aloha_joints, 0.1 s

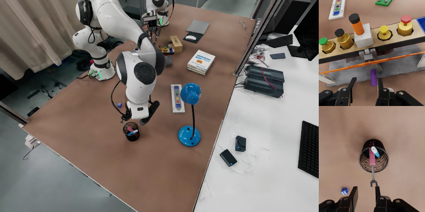R joints -10 38 -29 -72 6 89 -37, 536 -879 235, -35 0 -94, 1 -100 0, 33. L joints -34 19 -33 -126 108 165 -94, 216 -79 147, 37 -55 -75, -91 -38 -17, 38. Camera 856 -1152 849, -28 52 -81, 88 47 -1
[-0.601, 0.337, -0.582, -2.198, 1.884, 2.880, -1.648, 0.43, -0.179, 0.663, -0.504, -1.248, 0.102, 1.556, -0.638, 0.37]

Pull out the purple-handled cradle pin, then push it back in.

[-0.567, 0.434, -0.613, -2.183, 2.042, 2.864, -1.947, 0.43, -0.179, 0.663, -0.504, -1.247, 0.101, 1.555, -0.638, 0.37]
